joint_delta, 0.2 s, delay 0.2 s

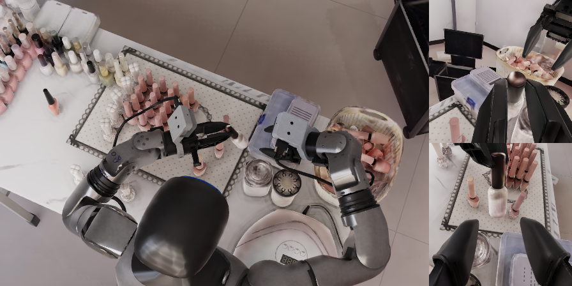R joints -75 -64 46 0 47 25 66, 294 -38 187, -1 83 -56, 99 8 10, 37. L joints -18 37 2 -36 -52 39 -19, 283 43 188, 60 -80 -5, -78 -60 15, 15. Camera -163 -116 1320, 34 14 -93, 38 -93 0

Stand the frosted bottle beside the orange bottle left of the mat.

R490468479514512489538502 L645492654448478457536485
